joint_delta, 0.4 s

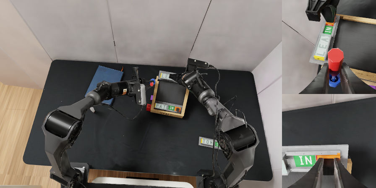R joints 24 109 -85 -24 46 48, 457 -178 171, 49 -8 -87, -19 -98 -2, 13. L joints -22 112 -66 76 -40 -15, 411 -8 197, 40 -83 -39, -82 -13 -56, 14. Camera -15 18 1012, 41 2 -91, 5 -100 1

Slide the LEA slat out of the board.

R523399634570542478487 L500500501503512496486
